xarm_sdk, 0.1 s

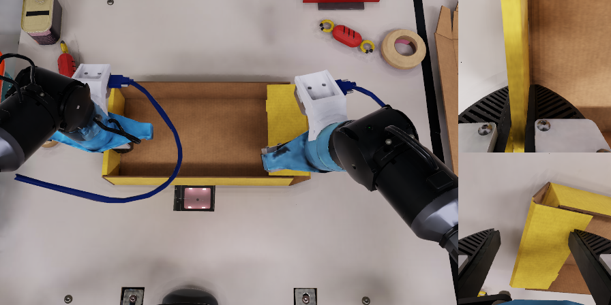R 296 -142 226, 25 11 -96, -25 97 5, 77. L 318 174 174, 7 -1 -100, 0 -100 1, 10. Camera 122 -29 834, 27 1 -96, 0 -100 -1
right.set_servo_cartesian([296.1, -142.4, 225.9, 177.0, 15.9, -166.6])
right.set_gripper_position(686)
left.set_servo_cartesian([318.2, 173.8, 173.9, 179.6, -4.1, -0.1])
left.set_gripper_position(91)

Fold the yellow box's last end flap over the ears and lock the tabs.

right.set_servo_cartesian([289.0, -144.1, 215.8, 167.5, 12.7, -171.9])
right.set_gripper_position(689)
left.set_servo_cartesian([318.4, 173.8, 174.0, 179.6, -4.1, -0.2])
left.set_gripper_position(0)
